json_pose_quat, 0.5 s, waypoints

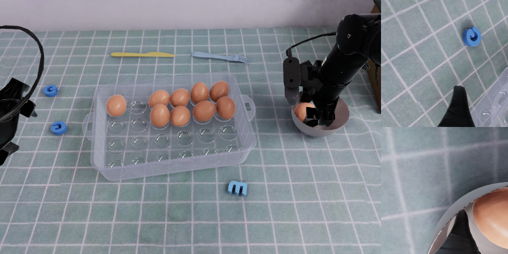R 479 -194 34, 15 9 -98, 98 -13 14, 58. L 357 337 143, 56 9 -82, 75 -47 47, 55. Camera 48 48 543, 61 1 -79, 0 -100 -2
{"right": {"position": [0.479, -0.194, 0.034], "rotation": [0.014, 0.745, 0.661, 0.087], "gripper": 0.058}, "left": {"position": [0.357, 0.337, 0.143], "rotation": [0.116, 0.811, 0.503, 0.275], "gripper": 0.055}}

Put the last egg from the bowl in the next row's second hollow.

{"right": {"position": [0.481, -0.192, 0.029], "rotation": [0.016, 0.745, 0.661, 0.089], "gripper": 0.059}, "left": {"position": [0.357, 0.336, 0.143], "rotation": [0.118, 0.810, 0.505, 0.274]}}
